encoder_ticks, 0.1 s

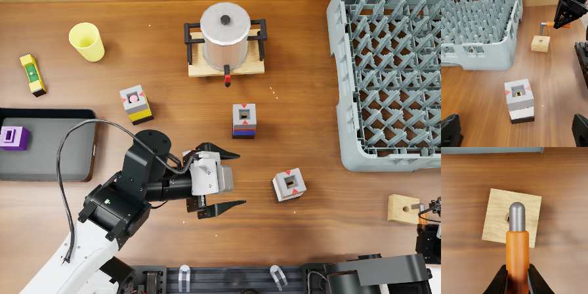R joints -84 62 34 -55 -29 -81, 101 -405 89, 49 -3 -87, -4 -100 1, 15. L joints -29 57 37 -14 45 32, 183 0 229, 13 -92 -38, -99 -10 -10, 82. Camera 33 24 898, 30 0 -95, -1 -100 -1
1088,2754,2434,1418,1718,1132,15,1716,2698,2469,1894,2564,2414,82

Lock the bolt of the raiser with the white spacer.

1090,2726,2563,1311,1713,1130,0,1542,2788,2388,2106,2361,2192,82
